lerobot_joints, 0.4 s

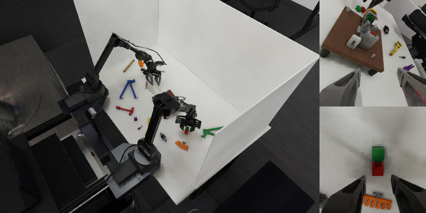R joints 4 17 36 -3 37 -29, 321 -268 49, 0 0 -100, 59 -81 0, 37. L joints 1 45 6 -62 89 108, 371 121 95, -34 -89 -32, -82 11 56, 55. Camera -222 -696 1231, 36 46 -81, 79 -61 0
{"right_j1.pos": 3.9, "right_j2.pos": 17.0, "right_j3.pos": 36.0, "right_j4.pos": -2.7, "right_j5.pos": 36.6, "right_j6.pos": -28.7, "right_grip.pos": 55, "left_j1.pos": 0.8, "left_j2.pos": 44.7, "left_j3.pos": 6.2, "left_j4.pos": -61.6, "left_j5.pos": 88.6, "left_j6.pos": 108.1, "left_grip.pos": 81}

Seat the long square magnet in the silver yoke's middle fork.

{"right_j1.pos": 3.9, "right_j2.pos": 20.0, "right_j3.pos": 36.4, "right_j4.pos": -3.0, "right_j5.pos": 33.1, "right_j6.pos": -28.4, "right_grip.pos": 57, "left_j1.pos": 0.8, "left_j2.pos": 44.7, "left_j3.pos": 6.2, "left_j4.pos": -61.6, "left_j5.pos": 88.6, "left_j6.pos": 108.1, "left_grip.pos": 82}
